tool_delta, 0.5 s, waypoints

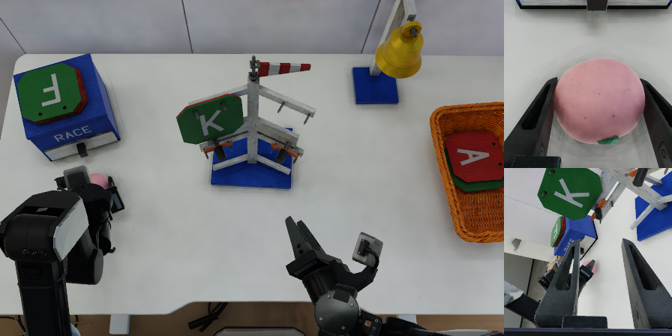R 72 795 211, -36 19 91, 53 85 3, 36. L -332 1016 356, -27 57 78, 94 -1 33, 68. Camera 1035, 0 93 36, 100 0 0

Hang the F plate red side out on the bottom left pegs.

R500500500500500500501 L500500497500500500529
